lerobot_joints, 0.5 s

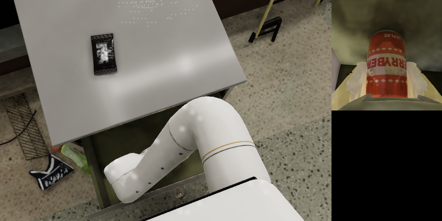R joints 25 16 60 133 -27 90 0, 344 -76 -210, 18 -68 -71, 97 25 0, 66. Camera 245 6 830, 22 -8 -97, -34 -94 0
{"j1.pos": 24.6, "j2.pos": 15.6, "j3.pos": 60.1, "j4.pos": 132.9, "j5.pos": -26.9, "j6.pos": 89.7, "j7.pos": -0.3, "grip.pos": 40}

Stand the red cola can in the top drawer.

{"j1.pos": 25.1, "j2.pos": 15.5, "j3.pos": 59.9, "j4.pos": 133.2, "j5.pos": -26.7, "j6.pos": 89.5, "j7.pos": -0.1, "grip.pos": 58}
